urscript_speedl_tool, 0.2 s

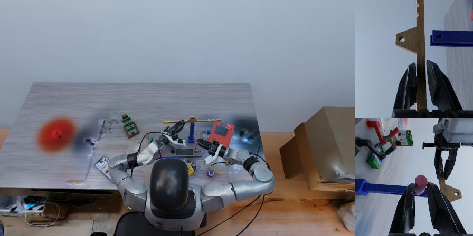R 81 858 361, -88 13 47, -10 -99 8, 14. L 9 806 434, 69 2 72, 1 100 -3, 13. Camera 1049, -2 87 50, 100 2 0

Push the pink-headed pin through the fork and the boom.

speedl(in_tool([0.002, 0.014, 0.020, -0.09, -0.02, -0.01]), a=5) # right
rq_move(255) # right
speedl(in_tool([0.001, 0.007, -0.001, 0.01, 0.01, 0.02]), a=5) # left
rq_move(255) # left
